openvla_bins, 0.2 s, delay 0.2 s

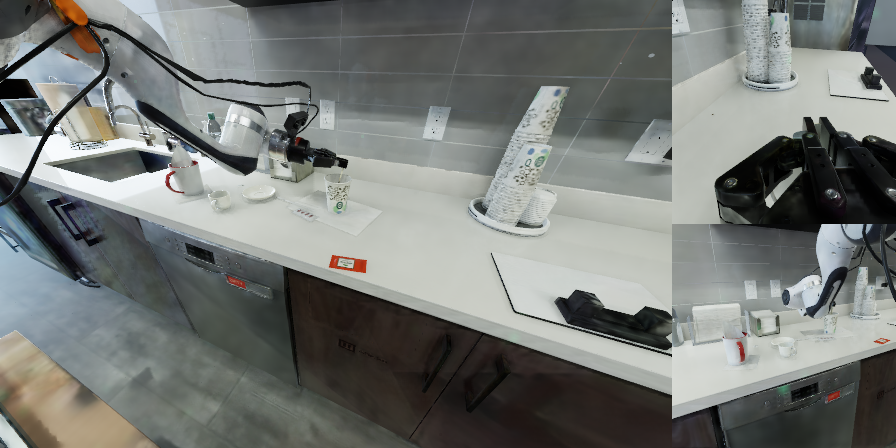R 23 -185 654, 97 26 0, -14 51 -85, 11. Camera 359, 4 -85 -53

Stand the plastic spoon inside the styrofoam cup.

128 128 128 128 128 128 0
